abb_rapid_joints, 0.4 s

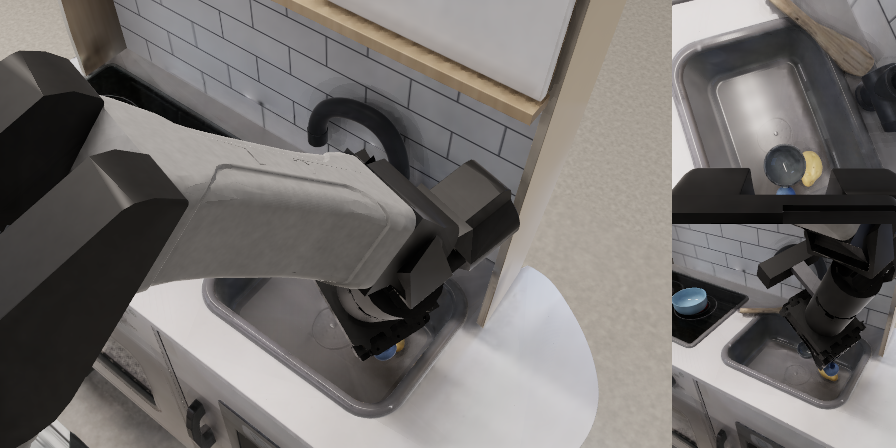R joints -14 112 69 -37 -28 -83, 376 -53 84, 26 41 -87, 93 -35 11, 15. Camera 101 -221 677, 48 37 -80, 62 -79 0
MoveAbsJ [-14.0,112.3,69.2,-37.0,-27.6,-82.8], vmax, fine, tool0;
g_MoveTo 15.2;

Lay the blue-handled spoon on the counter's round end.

MoveAbsJ [-28.3,119.0,83.2,-48.3,-30.3,-95.8], vmax, fine, tool0;
g_MoveTo 0.0;
